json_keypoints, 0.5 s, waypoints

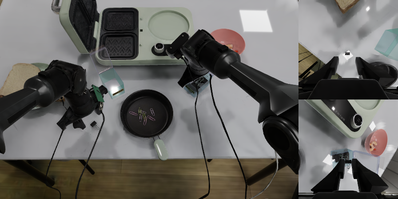R 429 -151 91, 35 -24 -91, 57 -72 41, 17. L 290 184 56, -1 1 -100, 75 -66 -1, 44. Camera 17 10 680, 47 0 -88, -1 -100 0
{"right": {"points": [387.0, -122.6, 199.8, 418.3, -138.2, 83.5, 439.0, -164.3, 98.4]}, "left": {"points": [290.9, 182.8, 175.9, 313.8, 162.2, 55.5, 265.7, 205.0, 56.2]}}

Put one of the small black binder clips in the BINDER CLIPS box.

{"right": {"points": [388.2, -119.3, 176.9, 423.1, -141.3, 63.8, 434.3, -155.8, 71.8]}, "left": {"points": [291.0, 182.8, 176.0, 314.3, 161.9, 55.7, 265.4, 205.4, 56.4]}}
